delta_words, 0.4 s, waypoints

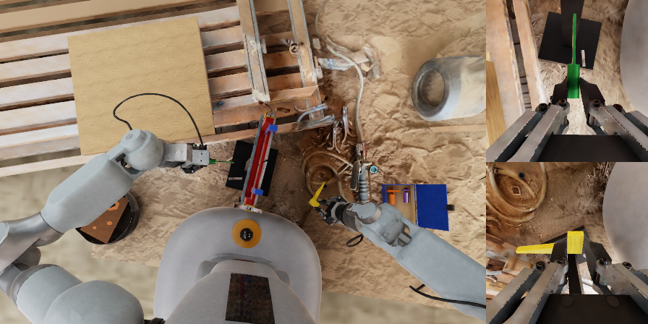R 254 989 -66, -28 96 9, -62 -11 -78, 20. L -113 963 82, 44 90 -1, -4 1 -100, 16. Camera 1233, 0 100 8, 100 0 0

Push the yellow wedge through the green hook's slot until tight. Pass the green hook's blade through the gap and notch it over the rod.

R left 146 up 69 away 22 ccw 20 tipleft 3 close 20 L right 57 up 63 away 11 cw 9 tipleft 2 close 16
